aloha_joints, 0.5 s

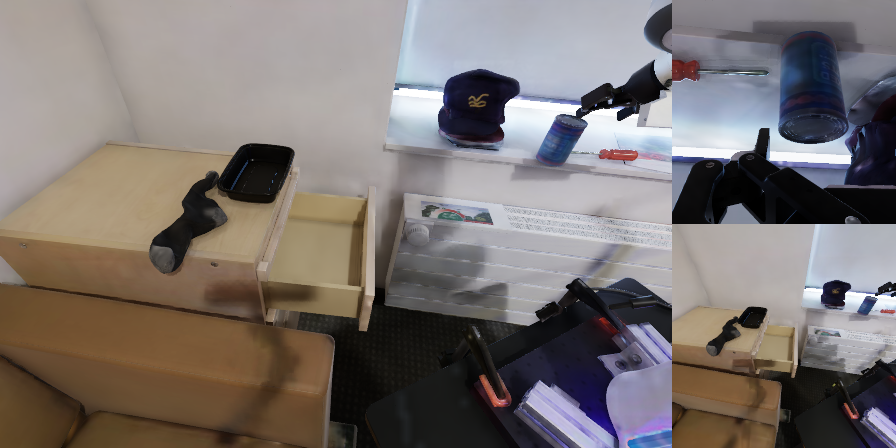R joints -7 19 -34 -128 106 162 -111, 460 -427 199, 58 -28 -77, 44 90 0, 90. Camera 67 422 480, 67 -34 -66, -42 -91 5
[-0.119, 0.335, -0.588, -2.233, 1.851, 2.835, -1.943, 1.00]

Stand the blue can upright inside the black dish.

[-0.135, 0.480, -0.578, -2.121, 1.919, 2.788, -1.950, 1.00]
